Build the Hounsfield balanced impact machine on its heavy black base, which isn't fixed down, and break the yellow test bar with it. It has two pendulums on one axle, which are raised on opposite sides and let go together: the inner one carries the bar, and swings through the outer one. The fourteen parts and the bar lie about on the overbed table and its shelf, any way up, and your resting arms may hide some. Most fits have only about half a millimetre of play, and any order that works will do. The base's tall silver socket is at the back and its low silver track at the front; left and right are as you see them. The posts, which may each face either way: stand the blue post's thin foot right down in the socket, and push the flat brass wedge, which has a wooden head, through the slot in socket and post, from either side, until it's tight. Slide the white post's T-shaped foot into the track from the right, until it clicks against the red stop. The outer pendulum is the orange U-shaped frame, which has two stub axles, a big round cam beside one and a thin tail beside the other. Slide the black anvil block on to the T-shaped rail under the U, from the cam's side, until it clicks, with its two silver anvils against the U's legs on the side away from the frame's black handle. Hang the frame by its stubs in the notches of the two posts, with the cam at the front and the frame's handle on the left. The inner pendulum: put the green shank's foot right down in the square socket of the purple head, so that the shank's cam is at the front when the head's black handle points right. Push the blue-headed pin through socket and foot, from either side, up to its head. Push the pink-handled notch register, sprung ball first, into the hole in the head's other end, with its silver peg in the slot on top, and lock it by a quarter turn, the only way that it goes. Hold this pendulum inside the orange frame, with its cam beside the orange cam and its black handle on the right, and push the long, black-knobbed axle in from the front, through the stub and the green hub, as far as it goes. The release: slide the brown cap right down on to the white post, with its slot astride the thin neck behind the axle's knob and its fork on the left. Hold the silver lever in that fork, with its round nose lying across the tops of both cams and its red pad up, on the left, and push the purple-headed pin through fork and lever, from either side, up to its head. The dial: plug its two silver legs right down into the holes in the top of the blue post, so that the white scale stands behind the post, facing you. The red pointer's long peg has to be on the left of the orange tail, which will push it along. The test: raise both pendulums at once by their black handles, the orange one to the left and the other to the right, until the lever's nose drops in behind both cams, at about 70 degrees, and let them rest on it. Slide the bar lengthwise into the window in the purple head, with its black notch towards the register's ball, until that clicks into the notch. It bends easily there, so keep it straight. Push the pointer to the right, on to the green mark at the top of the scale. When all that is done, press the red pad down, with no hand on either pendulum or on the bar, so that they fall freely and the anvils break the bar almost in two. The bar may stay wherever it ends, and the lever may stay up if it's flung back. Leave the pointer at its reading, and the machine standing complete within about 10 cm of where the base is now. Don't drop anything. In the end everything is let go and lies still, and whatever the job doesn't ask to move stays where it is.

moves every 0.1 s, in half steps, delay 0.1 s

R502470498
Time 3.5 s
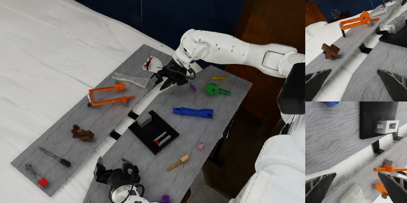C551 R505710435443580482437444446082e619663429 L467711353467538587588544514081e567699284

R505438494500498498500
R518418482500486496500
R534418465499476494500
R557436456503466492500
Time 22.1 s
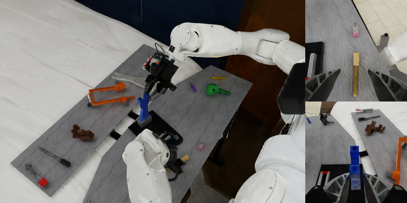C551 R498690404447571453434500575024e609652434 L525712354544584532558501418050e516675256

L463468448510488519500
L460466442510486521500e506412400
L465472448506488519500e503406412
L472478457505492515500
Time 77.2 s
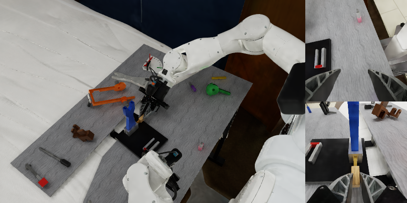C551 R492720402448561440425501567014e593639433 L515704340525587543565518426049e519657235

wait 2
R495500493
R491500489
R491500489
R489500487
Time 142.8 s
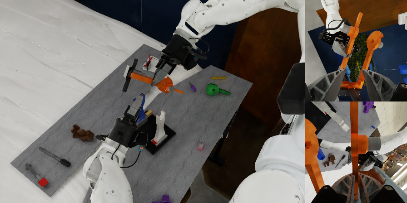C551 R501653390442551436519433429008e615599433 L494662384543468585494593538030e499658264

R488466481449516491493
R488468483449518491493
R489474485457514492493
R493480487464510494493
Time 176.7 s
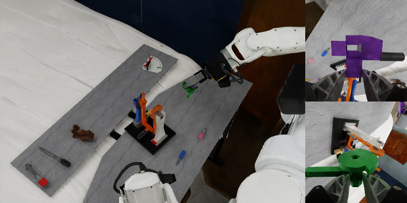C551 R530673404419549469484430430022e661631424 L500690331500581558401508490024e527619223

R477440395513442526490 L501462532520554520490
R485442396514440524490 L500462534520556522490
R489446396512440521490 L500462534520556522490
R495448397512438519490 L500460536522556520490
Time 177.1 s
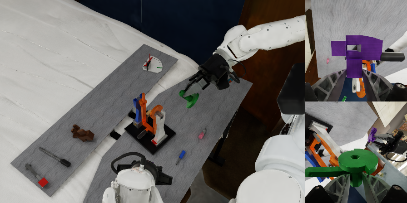C551 R527661383430539440527436428022e649622431 L502682337515573566405492531024e523623225

R500452398512438517490 L498458536522556520490
R506456402515438514490e403452522 L500458538522554522490
R512460405515436512490e396456515 L502458542522554522490
R506470420511444509490 L507460547522556520490
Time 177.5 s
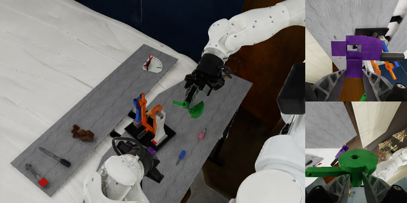C551 R529651363459539418563447443022e631611436 L503675345534567567429472564024e513631232

R501480434509450507490 L509460553522556520490
R492492459508466503490 L512462558522556520490
R486500478506480501490 L516464560524556521490
R491502491502490500490 L520464564524556521490e450542597
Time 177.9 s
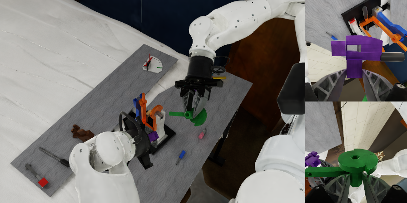C551 R528649355480543412577452459022e616605436 L507669355551563558466453581024e502640247

R497500494 L520466564524556521490e453528606
L518468556520546516490
L513476546515536514490
L505486525507518509490
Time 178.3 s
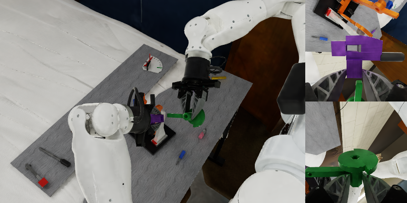C551 R528650354481543412578452460022e613605435 L511664366562563547501440580024e495644263

L501492510e493484507
L498496502e496484496
L498496500
L498496500
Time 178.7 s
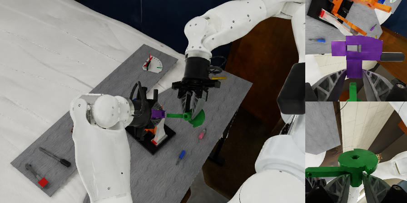C551 R527649354481543412578452460022e613605435 L511664367562564546504439579024e494643267

L498494500
L498496500
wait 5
R496502504
R491502505502502502490
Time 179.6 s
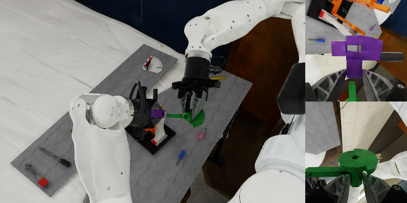C551 R527649354481543412578452460022e613605435 L511663367562563546504439579024e494643266

R489504507
R489506507
R489506507
R493504505
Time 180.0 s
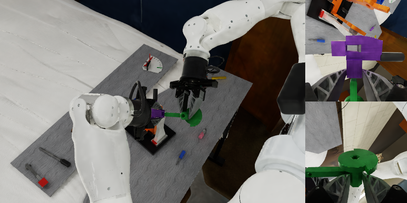C551 R525650355480543412578453459022e612605435 L511663367562563546504439579024e494643266

R498502504
hold
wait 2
R496504504
R491506505
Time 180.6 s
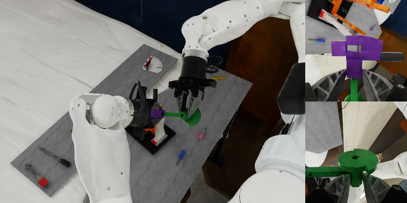C551 R524650356480543412578453459022e611605435 L511663367562563546504439579024e494643266

R494506503
R494506503
R492506503
R494504503
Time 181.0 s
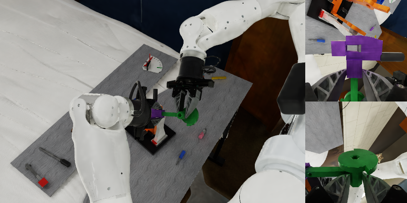C551 R523651356480543412578453459022e610605435 L511663367562563546503439579024e494643266

hold
hold
hold
R491506505
R487510507
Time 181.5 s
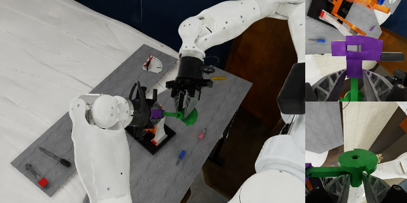C551 R522652357480543412578453459022e609605435 L511663367562563546503439579024e494643266

R487510507500500498490
R494506503
R494504503
R492506503
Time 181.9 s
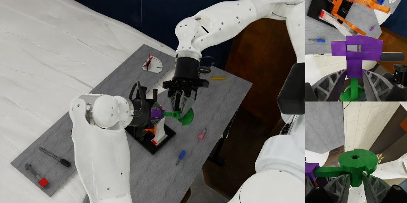C551 R520653358480543412578453459022e607605435 L511663367562563546503439579024e494643266

R490506503
R492506503
R494504503
R498502502
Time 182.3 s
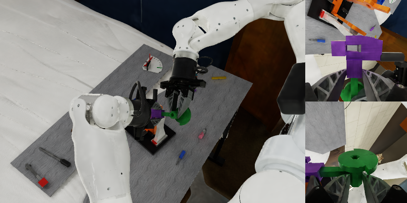C551 R518654359480543412578452459022e605606435 L511663367562564546504439579024e494643266

hold
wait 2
R498502502502502500514
R498502500502502500511
R498500502500502500508
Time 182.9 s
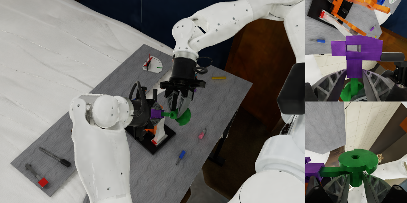C551 R518654359480544413578453458032e605606435 L511663367562563546504439579024e494643266

R502498500
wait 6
R506490521
R510480543
R513464552486500497500
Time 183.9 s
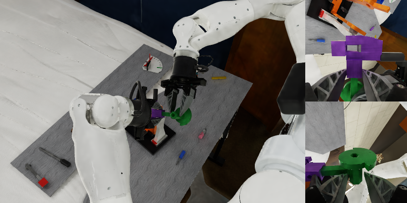C551 R519652363480543412577452459032e607606435 L511663367562563546504439579024e494643267

R519456546472502495500
R524456541459506490500
R526454537449506485500
R526462541448512481500
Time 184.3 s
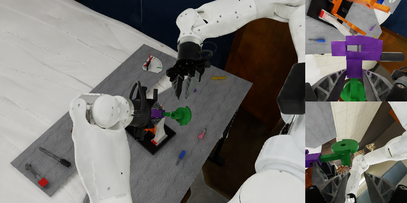C551 R525641370481519404573437474032e614610437 L511663367562563546504439579024e494643266

R526468543448516475500
R527478549453522469500
R523488553457526465500
R520500560464532462500
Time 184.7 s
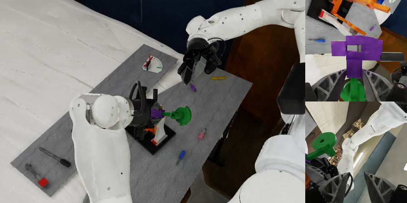C551 R529636380467491406554417489032e625616437 L511663367562563546504439579024e494643266

R520510562470532461500
R518518562476534459504
R514526560480534456500
R513534554484532456509
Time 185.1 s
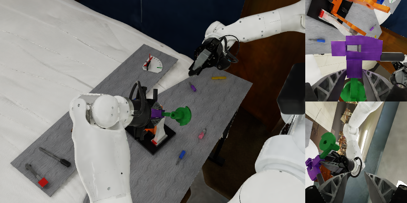C551 R531640390446489417527404496034e640621435 L511663367562563546504439579024e494643266

R511538549490532461507
R510542541492528463507
R508542535494526463500
R507554529496526459500
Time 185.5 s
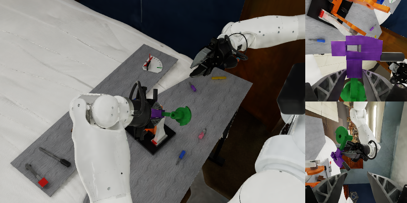C551 R533651400426506433491400501045e656627428 L511663367562563546504439579024e494643266

R507560527496528457500
R508570519497528455500
R509580513497528451500
R508586499497528449500
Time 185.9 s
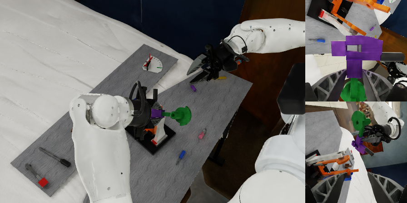C551 R534666405420532449459409508045e662631424 L511663367562563546504439579024e494643266

R509588489497526447500
R509590473498524445500
R508590465498522445500
R508588446496520445500
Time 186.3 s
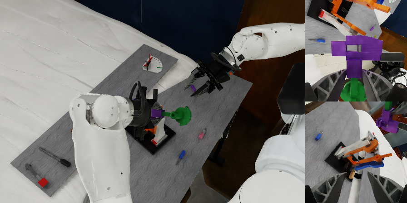C551 R536685403429561464430432522045e657628427 L511663367562563546504439579024e494643266

R505586436494520445500
R502578418494518445500
R499574409494518443500
R497566397490516445500
